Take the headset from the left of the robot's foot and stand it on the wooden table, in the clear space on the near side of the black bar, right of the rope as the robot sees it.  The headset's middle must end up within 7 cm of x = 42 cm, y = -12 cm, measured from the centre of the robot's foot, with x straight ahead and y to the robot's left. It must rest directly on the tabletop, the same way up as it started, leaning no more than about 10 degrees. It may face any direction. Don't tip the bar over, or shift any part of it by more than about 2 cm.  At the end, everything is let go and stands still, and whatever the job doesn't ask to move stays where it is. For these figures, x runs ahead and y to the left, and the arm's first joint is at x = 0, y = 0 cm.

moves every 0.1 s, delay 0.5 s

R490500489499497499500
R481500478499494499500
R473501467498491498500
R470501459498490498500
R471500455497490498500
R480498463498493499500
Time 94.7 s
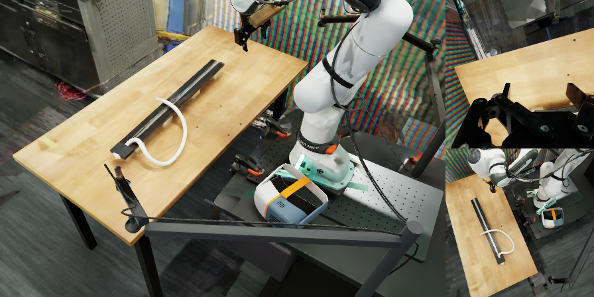C548 R535692555521597510424523439088e590584459

R483497462498494499500
R484497460498493499500
R482498454498492499500
R486498461498494499500
R488498459498493499500
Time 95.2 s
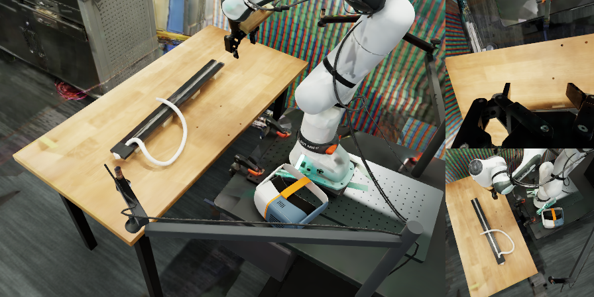C548 R525693545522597511433524430088e590584459

R489498457498493499500
R488499452498491499500
R491498460498493499500
R493499458498493499500
R494499457498492499500
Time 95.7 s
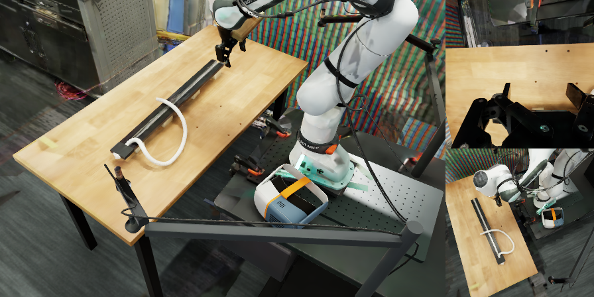C548 R517693532523597512442523422088e591585457

R494500451497491499500
R496499459498492499500
R499499458498492499495
R500500456498491499495
R500501451497489498500
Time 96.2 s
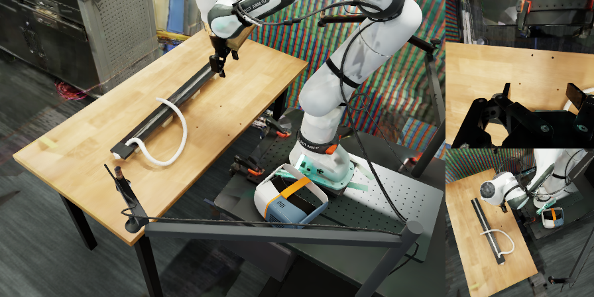C548 R512694519523596512451522416088e593585455

R502500460498491499500
R504500459498490499500
R506501457497490498500
R507502452497488498500
R507501460497491499500
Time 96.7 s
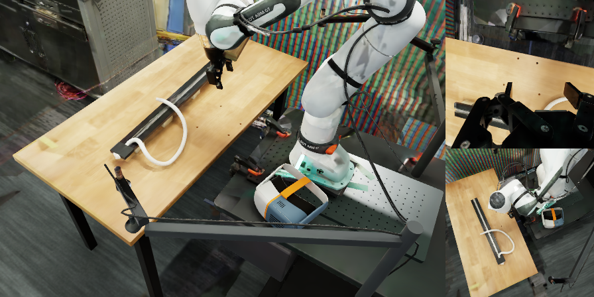C548 R508695504524596513462521410083e596586454

R509501460498490499493
R511502459497489498493
R513503453497488498494
R512502462498490498500
R514503461498489499500
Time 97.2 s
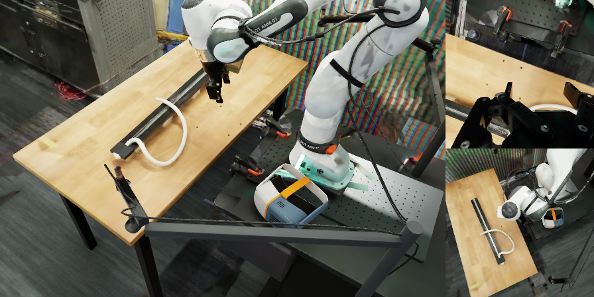C548 R507697488524596513475520405083e599586453

R517504461497489498500
R519505456497487498500
R517503465498490498500
R519504464498489499493
R522505464497488498493
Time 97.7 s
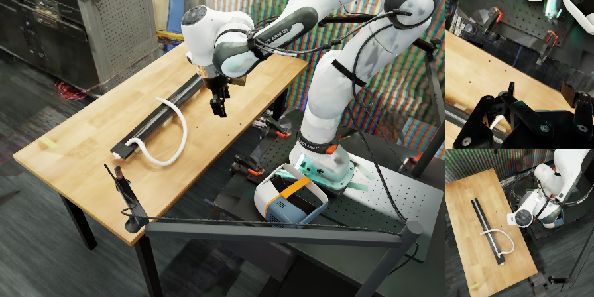C548 R509699474525596514488518402076e602587453

R525507459496487498494
R522505468497489499500
R524506468498489499500
R526507468497488499500
R529509464497486498500
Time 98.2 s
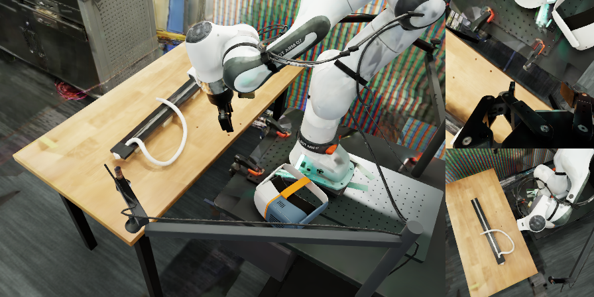C548 R513701460525596515503515401072e606588454

R525507471498488499500
R527509472498488499493
R529511472497487499493
R532514469496486498494
R526511476497488499500
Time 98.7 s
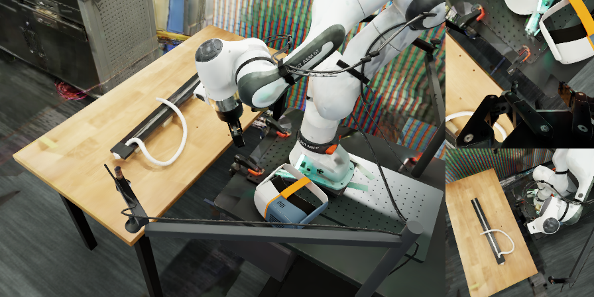C548 R520704446526595516518511402069e610589456

R526513477497488500500
R527516477496487500500
R530520473496485500500
R524517479496488501500
R524520480496488501500
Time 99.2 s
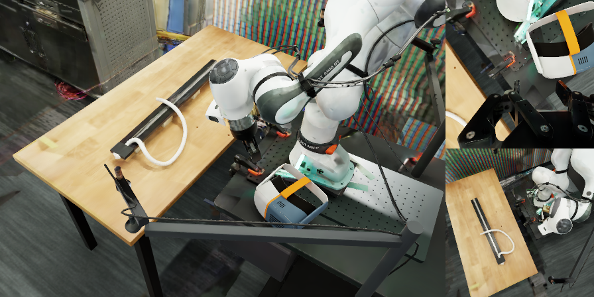C548 R530708435527595518534508406062e613590459

R523521482496489501500
R523522483496489500500
R521521485497490500500
R517518487497492500500
R513517489497495500500
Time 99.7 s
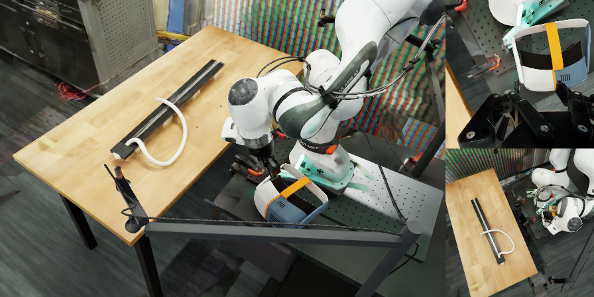C548 R540714426527594519549504413062e614590462

R509516491498497500500
R507515492e497499493
R506514493e497499493
R505513493
R503512495
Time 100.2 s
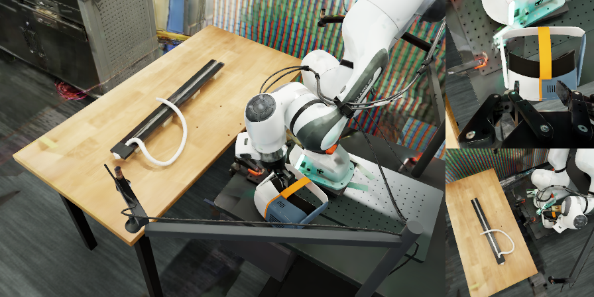C548 R548720421525595520560501420062e614590464

R502512496
R501509496
R500507497
R499505497
R498504498
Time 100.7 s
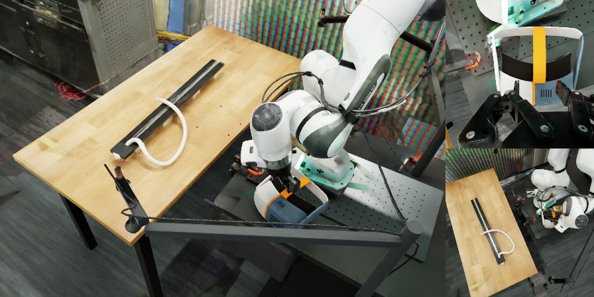C548 R552724419525595521562501421062e613589463

R498504498
R498503499
R499502500
hold
hold
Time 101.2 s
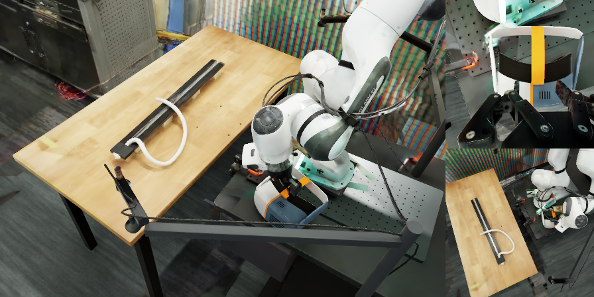C548 R553725418526595520562500422062e611589462

hold
hold
R505505501
R510510502
R511514503500498500500
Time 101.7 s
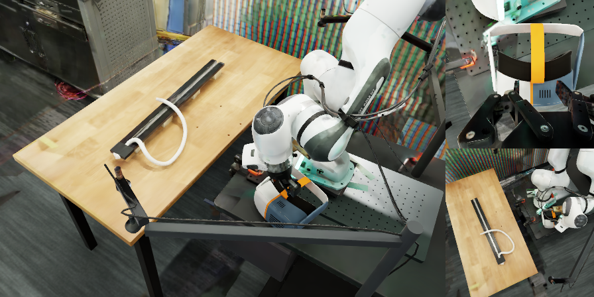C548 R552726418525595519561500421062e611589461

R511516502
R509513501
R507512499
R505510498
R504510498
R504510498499499499492
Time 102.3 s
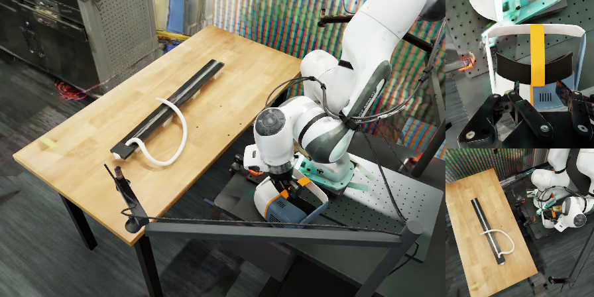C548 R554729419525595519561500421062e611589461

R504509498500499499492
R503508499500499499489e493499494
R503507499e495499494
R502504499
R501502499
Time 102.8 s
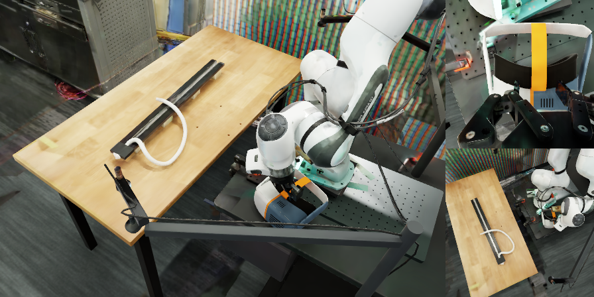C548 R555733419524595519562500421061e608588459

hold
hold
hold
R500500499499499500460
R500500499499500500460
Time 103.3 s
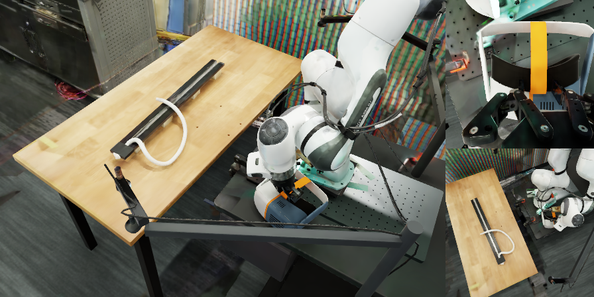C548 R556735419524595520562501422049e606587457

R500500499500500500460
R500500500500500500462
R500500500500500500472
R501500500500500500475
R501500500500500500475
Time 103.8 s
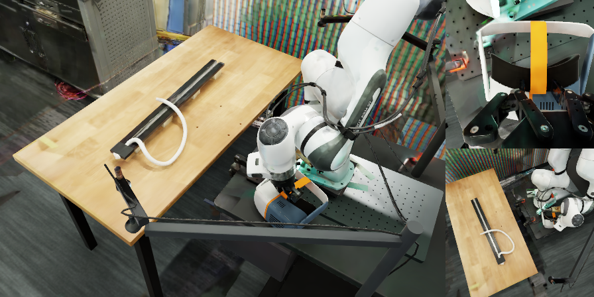C548 R556735419524595519562500422043e605587457

R501500500500500500475
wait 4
R501495500
R501490500
R500479500
R500468499
R497460497
R495455493
R494463493
R496472496
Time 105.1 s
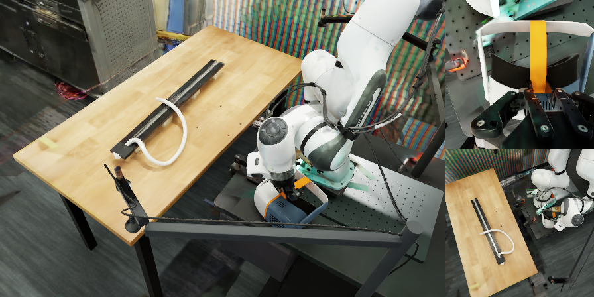C548 R556735418524595519562500422025e606588458

R497480499
R499485500
R499487500
R499487500
R498488500
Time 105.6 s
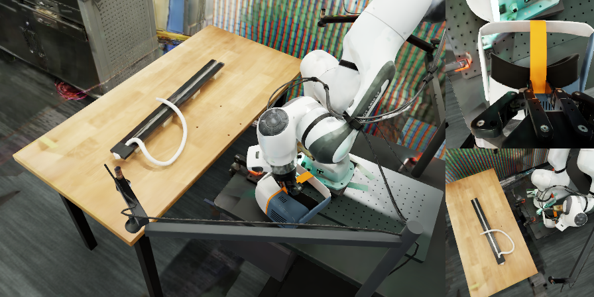C548 R555727417525595519562499421025e614590462

R498491500
R498495501
R499498501
hold
hold
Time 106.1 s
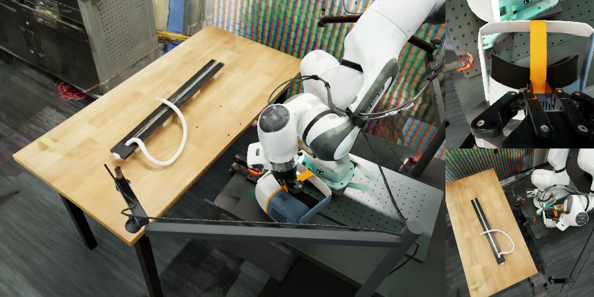C548 R555725417525595518562499421025e617591463

hold
hold
R496490501
R491479502
R473468507500503500490
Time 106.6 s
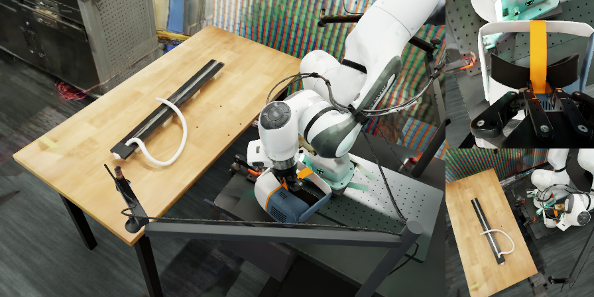C548 R555722417524595519563500422025e619592464

R456462512500506501490
R448468517500508501490
R448477521499509500490
R453485522499509499490
R457493524499509498490
R460497524499509497490
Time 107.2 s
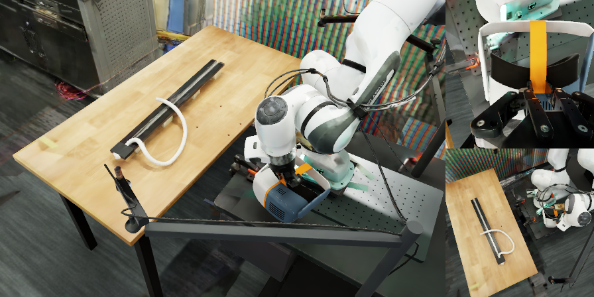C548 R552717419524595520562500422025e619592465

R460500525499509497490
R460502527499510497490
R459503528498511498490
R459504529498511499490
R468505519498507500490
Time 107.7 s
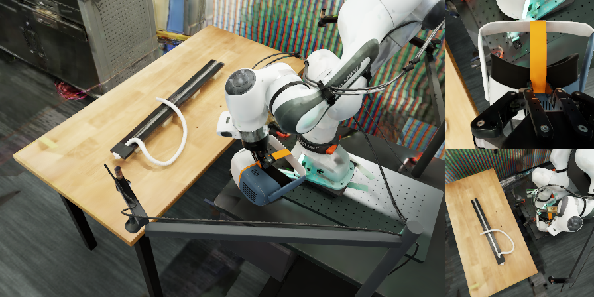C548 R534709428524596517552502414025e616591460

R470505521498508500490
R470505523498509501490
R466505530499511501490
R465505536499512501490
R466505538499514501490
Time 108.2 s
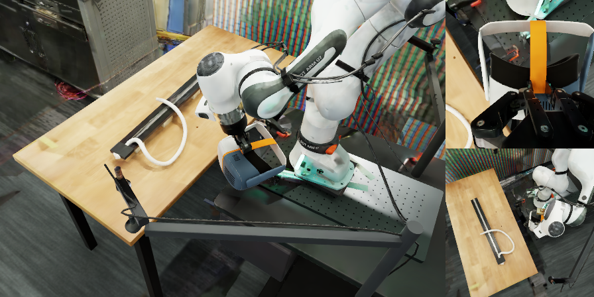C548 R522708440529595513538501408025e606588456

R467506539499514501490
R470506539499515501490
R471506540499515501490
R473506541499515501490
R478506528499511502490
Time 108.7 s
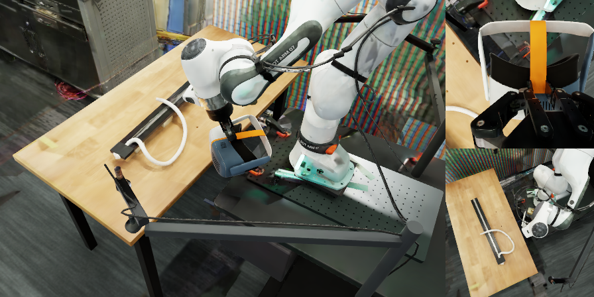C548 R513708452531595509526501403025e597586455

R480506529500511502490
R481506531500511502490
R481505538500513502490
R481505543500514502490
R482506546500515502490
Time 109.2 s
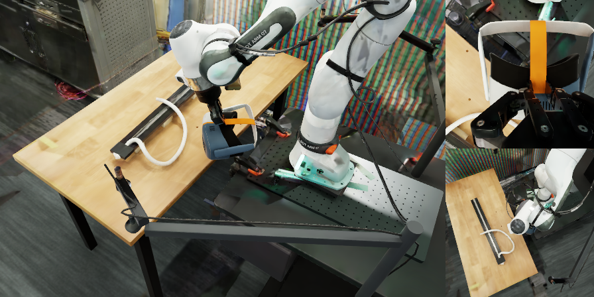C548 R506708468532595503508500400025e588584458

R483507547500515501490
R485507531500511501490
R487507531500510501490
R488506533500511502490
R490505540501512502490
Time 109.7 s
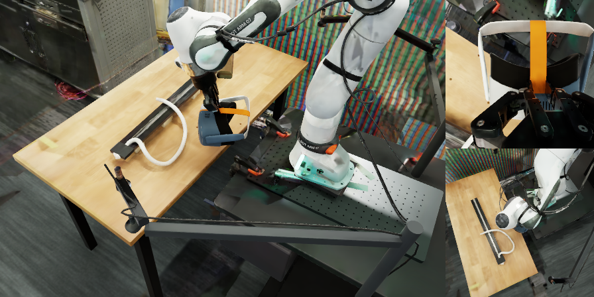C548 R502707483532595498492500400025e582584461

R491505531500509502490
R492505534500509502490
R493506535500510501490
R494505541500511501490
R497505546500512501490
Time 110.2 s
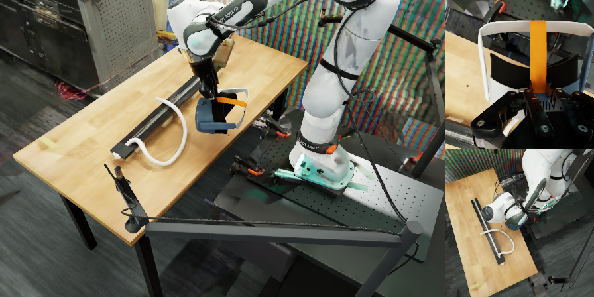C548 R500708497532595493477500403025e577584466

R499505548500512501490
R500505547500511501490
R498505532500507501490
R499506531500506501490
R500508532500506501490
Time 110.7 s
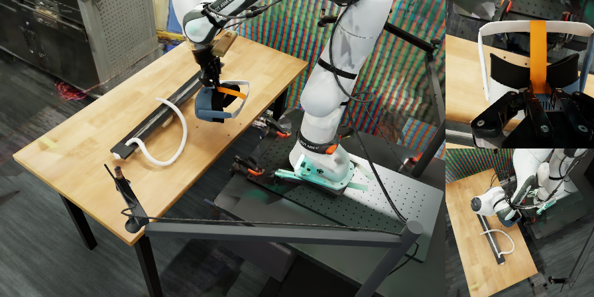C548 R501708512530595489464500407025e573584470

R503509538500507501490
R506515542500507501490
R507521544500506501490
R507526543499505501490
R504535538
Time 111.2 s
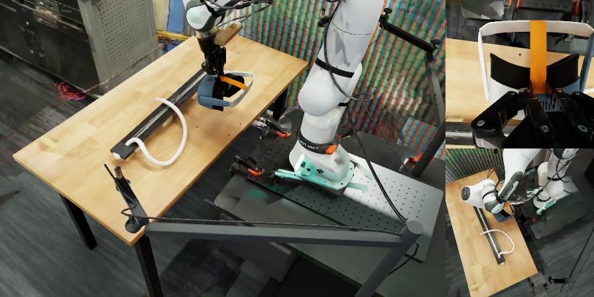C548 R504708528528595485452500412025e570585476

R502541533
R500543528
R498535519500497502490
R495532513500497503490
R493528508501497503490
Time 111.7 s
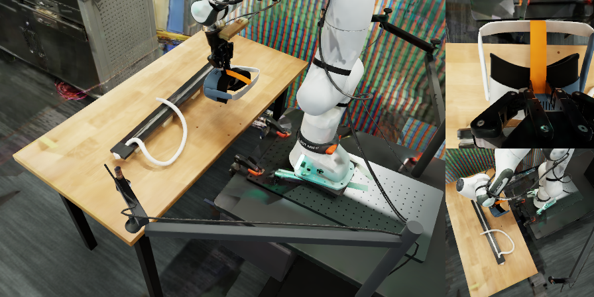C548 R510712542527595482443501418025e566587483

R492525506501498503490
R493520504501498503490
R493518503501498503490
R493517502500498503490
R494516501500498503490
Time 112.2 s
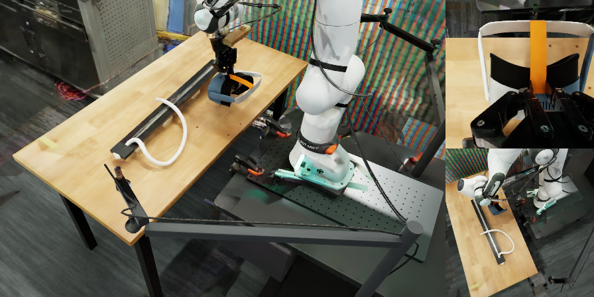C548 R513724551528594481442501419025e560591491

R494515501500498503490
R493515501501498503490
R493514501501498503490
R493512500501498503490
R494511500500498503490
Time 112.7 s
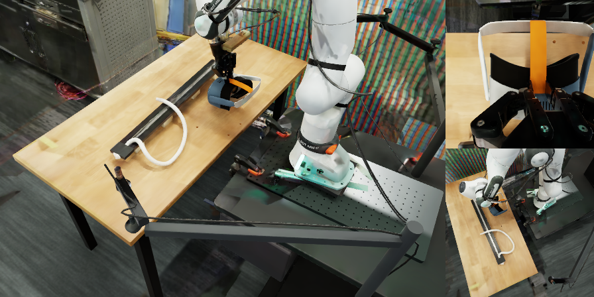C548 R513730552528594482442501419025e557593493

R494510500500498503490
R494509500500498503490
R494507500500498503490
R494507500501498503490
R493506500501498503490
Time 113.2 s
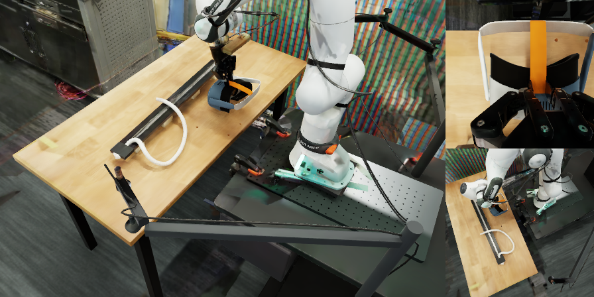C548 R513733552528594482442501418025e556594495

R494505499
R496504497
R497504496
R499503496
R500503496
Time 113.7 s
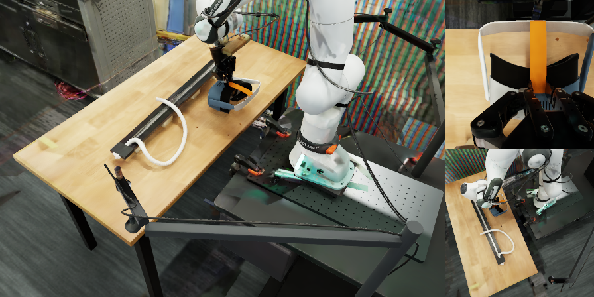C548 R513734553527595482443501418025e555594495

R500503496
R500503496
R500501498
R500499500
R500499500499501500519
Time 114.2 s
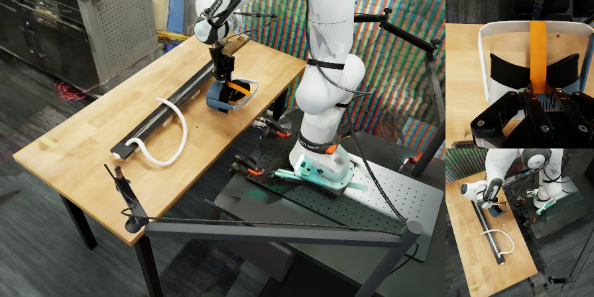C548 R511735553526595483444501417025e555595495

R500499500499501500519
R500499500499501500519
R500499500499501500512
hold
hold
hold
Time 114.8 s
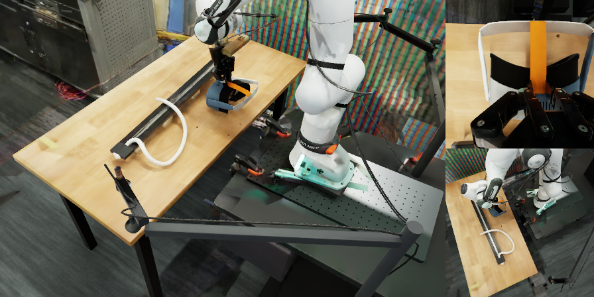C548 R512735553526595483444500417029e555594496

hold
hold
hold
hold
hold
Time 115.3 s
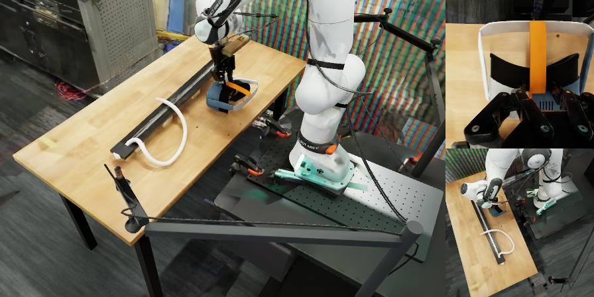C548 R512735553526595483444500417044e555594496

R501488500500500499518
R501477500500500499518
R501456499500500499540
R502438499500500500533
R502432498500499500524
R503434497501499500516
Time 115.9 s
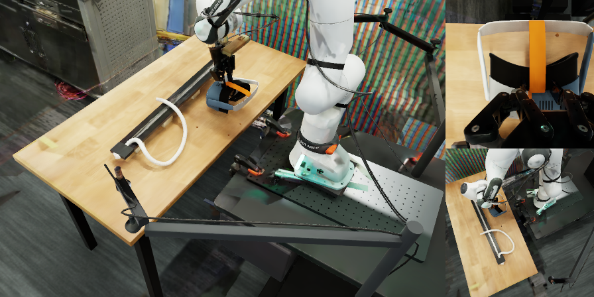C548 R511734553525595482443500418045e556594495

R504455496501500500507
R504476495
R504492495
R504500496
R504502496
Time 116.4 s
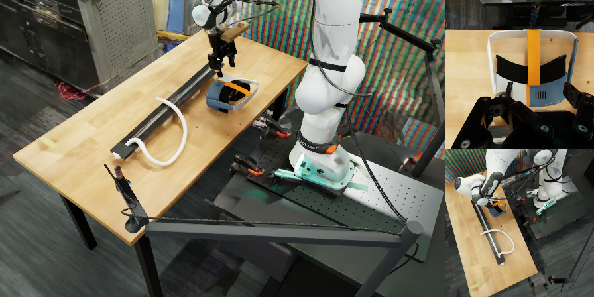C548 R510719554526595482443500418085e560591491

R503502497
R502501497
R502500499
hold
R501499501
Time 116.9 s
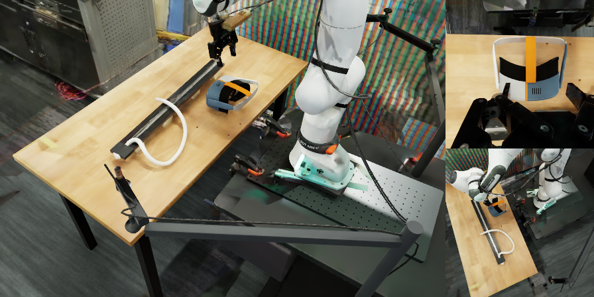C548 R511710554525595482443500418088e564589487

R501499501
hold
hold
hold
hold
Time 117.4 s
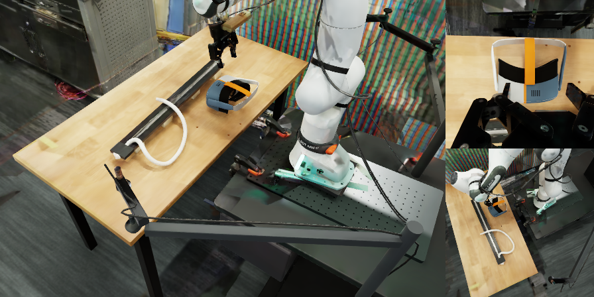C548 R511711553525595482443499418088e564589487

hold
hold
hold
hold
hold
hold
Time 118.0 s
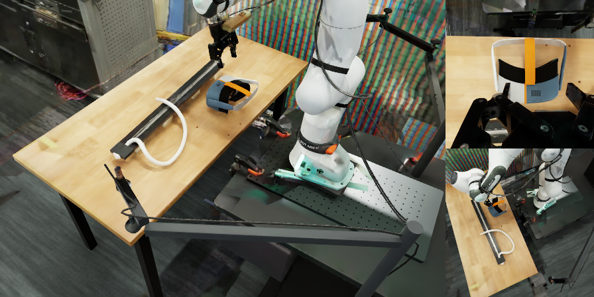C548 R511711553526595482443500418088e564589487

hold
hold
hold
hold
hold
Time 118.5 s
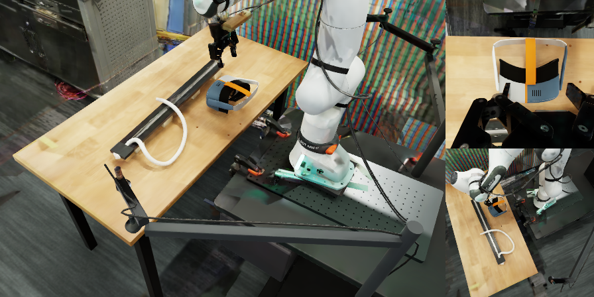C548 R511711553526595483443500418088e564589486

hold
hold
hold
hold
hold
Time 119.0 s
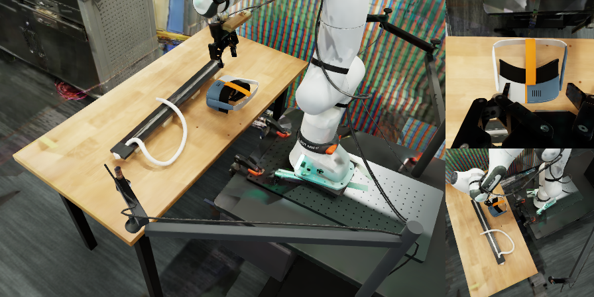C548 R511711553526595483443500418088e564589486

hold
hold
hold
hold
hold
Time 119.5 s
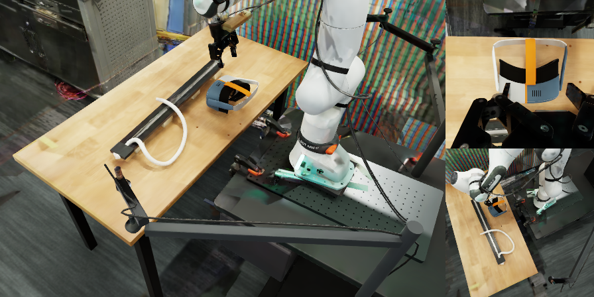C548 R511711553526595483443500418088e564589486

done
